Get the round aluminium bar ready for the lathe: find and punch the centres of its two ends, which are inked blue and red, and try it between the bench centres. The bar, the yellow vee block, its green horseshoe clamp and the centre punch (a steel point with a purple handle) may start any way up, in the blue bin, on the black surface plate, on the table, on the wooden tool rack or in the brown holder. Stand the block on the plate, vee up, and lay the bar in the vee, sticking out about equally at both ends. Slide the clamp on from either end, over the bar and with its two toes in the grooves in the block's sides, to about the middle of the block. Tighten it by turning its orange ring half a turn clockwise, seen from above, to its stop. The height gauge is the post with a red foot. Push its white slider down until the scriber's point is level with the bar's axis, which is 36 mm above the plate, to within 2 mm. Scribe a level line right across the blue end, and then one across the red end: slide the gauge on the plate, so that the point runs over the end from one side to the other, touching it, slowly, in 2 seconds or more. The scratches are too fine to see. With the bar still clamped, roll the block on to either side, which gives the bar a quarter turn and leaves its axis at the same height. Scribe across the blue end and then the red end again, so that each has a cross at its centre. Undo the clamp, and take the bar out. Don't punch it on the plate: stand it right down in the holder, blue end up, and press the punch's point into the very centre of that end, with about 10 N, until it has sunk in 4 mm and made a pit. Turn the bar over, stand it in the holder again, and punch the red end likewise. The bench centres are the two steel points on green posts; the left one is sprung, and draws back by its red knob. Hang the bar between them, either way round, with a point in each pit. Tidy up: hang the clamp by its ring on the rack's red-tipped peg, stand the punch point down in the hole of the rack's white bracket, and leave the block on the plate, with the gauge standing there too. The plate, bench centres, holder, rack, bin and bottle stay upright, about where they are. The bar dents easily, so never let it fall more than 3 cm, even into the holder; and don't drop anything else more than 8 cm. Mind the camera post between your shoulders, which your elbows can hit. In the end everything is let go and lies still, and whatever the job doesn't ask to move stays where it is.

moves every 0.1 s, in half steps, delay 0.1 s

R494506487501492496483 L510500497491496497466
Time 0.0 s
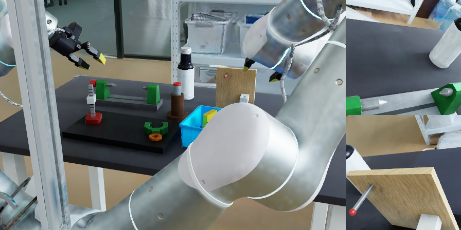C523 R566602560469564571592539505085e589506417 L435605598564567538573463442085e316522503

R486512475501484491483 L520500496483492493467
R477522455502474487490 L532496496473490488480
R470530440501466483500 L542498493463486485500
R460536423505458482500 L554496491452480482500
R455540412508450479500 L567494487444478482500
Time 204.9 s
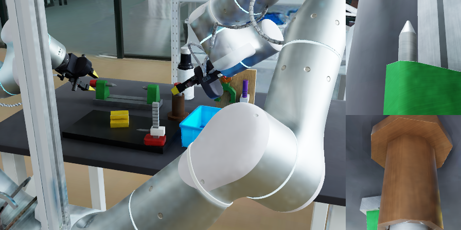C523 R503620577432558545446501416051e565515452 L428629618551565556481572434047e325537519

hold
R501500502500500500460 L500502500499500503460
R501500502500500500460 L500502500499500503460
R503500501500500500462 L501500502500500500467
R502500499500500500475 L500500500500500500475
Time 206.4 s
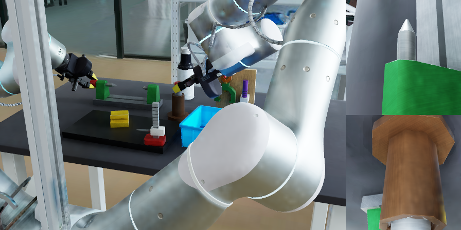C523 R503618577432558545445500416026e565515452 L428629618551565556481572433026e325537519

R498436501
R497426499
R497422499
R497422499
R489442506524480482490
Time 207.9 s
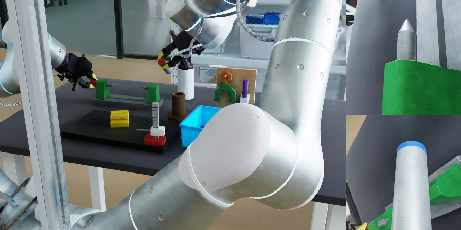C523 R490602589438566543544574448026e559515455 L428629618551565556481572433026e325537519

R461528521543448463490
R461528521541448464490
R464528524541448466490
R463528522541446466490 L498500501
R463530522539448466490 L494500502
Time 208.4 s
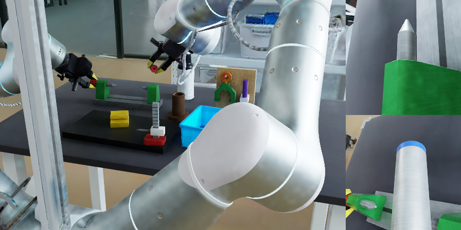C523 R482608595442571541580559510026e556522462 L428629618551565556481572433026e325537518

R463528522538448467490 L489500504
R463528521537446465490 L482500504
R463528522537444465490 L477500506
R463528522538444467490 L473500509
R463528522536444467490 L475500508
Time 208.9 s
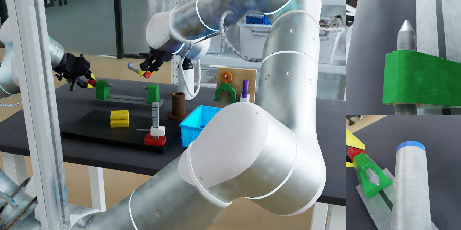C523 R474614600446575539572517567026e553531469 L426629619551565556481572433026e323538518

R465528522534444468490 L475500506
R467522521529450474490 L477500506
R470518518524458477490 L477500507
R477512514518470484490 L483500506
R482508510513480489490 L487500504
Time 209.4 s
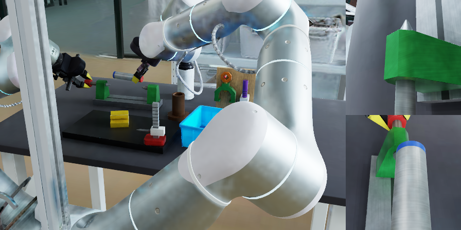C523 R467620605450579536533479592026e551540474 L422629620552565556481572433026e320539517

R489502506507490496490 L489500504
R495500504 L490500503
R499496503 L490500503
R499496503 L490500503
R498496501 L490500503
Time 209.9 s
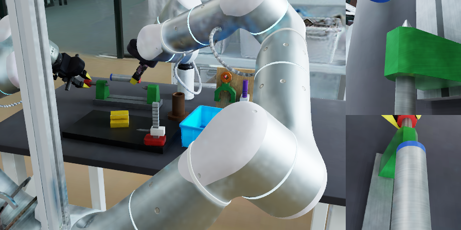C523 R466621606450579536526474593026e550543475 L422629620552565556481572433026e319540517

R498496501 L490500503
L490500503
L490500503
R499504503 L492500502
R499510503 L492500502
R498522501 L490500503
R500530500 L492500502
R502532499 L492500502
R502530499 L490500503
R502524499 L490500503
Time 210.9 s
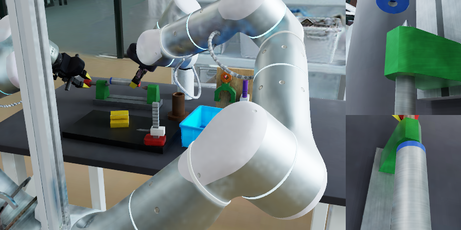C523 R465625606450578536526474593026e549545476 L422629620552565556481572433026e319540517

R504520499 L492500502
R506514498 L492500502
R506510498 L492500502
R503508497 L492500502
R501506496 L492500502
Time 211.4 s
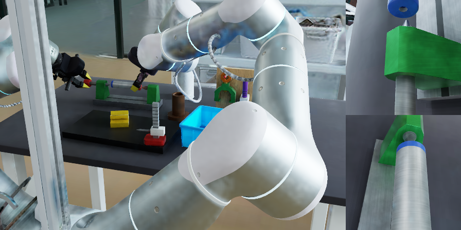C523 R466628606450578536526474593026e549546477 L422629620552565556481572433026e319540517

R501506496 L492500502
R499506496 L490500503
R499506496 L490500503
R499504496 L492500502
R499504496 L492500502
R499504496 L492500502
L492500502
L492500502
L492500502
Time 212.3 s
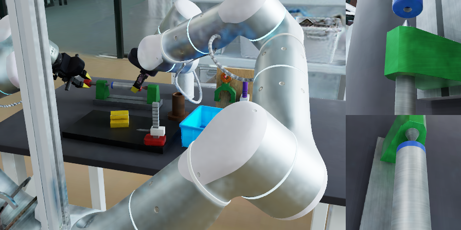C523 R466629606450579536526474593026e550546477 L422629620552565556481572433026e319540517

L492500502
R502498499 L492500502
R506498498500502500490 L492500502
R506498498 L494500502
R506500498 L496500501
R503500497 L500500500
R504500499 L506502500
R504500499 L508502499
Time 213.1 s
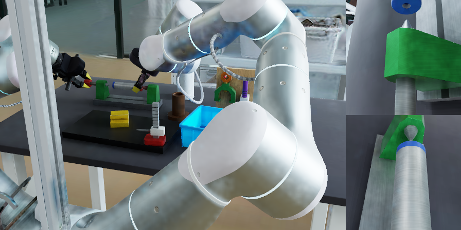C523 R467629606450579537527474593026e550546476 L422629620551565556481572433026e320539517

R504500499 L508500499
R504500499 L504500501
R504500499 L503502501
hold
hold
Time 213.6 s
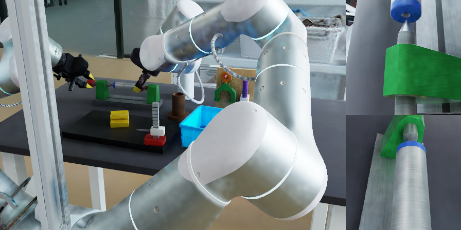C523 R468628605450579537527474593026e551546476 L425629619552565556481572433026e322538518

L495500504
L495500504
L495502504
L495500504
L495500504
L494500502
L498500501
L502500499
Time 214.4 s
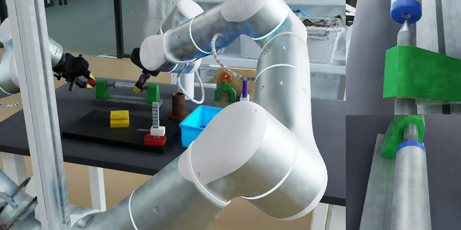C523 R468628605450579537527474593026e551546476 L425629619551565556481572433026e322538518

L504502499
L506502498
L504500499500500500521
L500500500500500500521
L498500501500500500516
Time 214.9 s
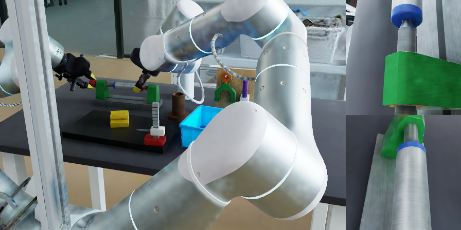C523 R468628605450579537527474593026e551546476 L426629618551565556481572433035e323538518

hold
hold
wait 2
L492494496
L485488492
L462478487
